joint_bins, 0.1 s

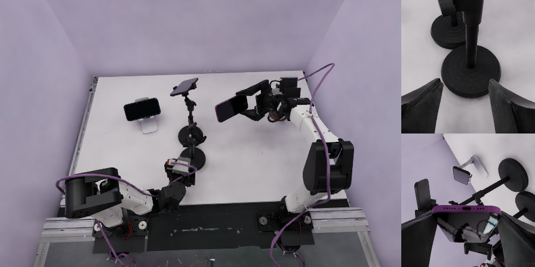R joints 1 92 69 -20 -39 74, 404 -166 214, 56 65 -52, -52 -21 -83, 72. L joints -76 87 14 56 -59 -15, 208 60 83, 95 -26 -15, -26 -96 0, 56. Camera -185 7 963, 52 -1 -85, -3 -100 -1

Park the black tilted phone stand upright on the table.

128 128 128 128 128 128 91 129 129 128 131 129 129 165
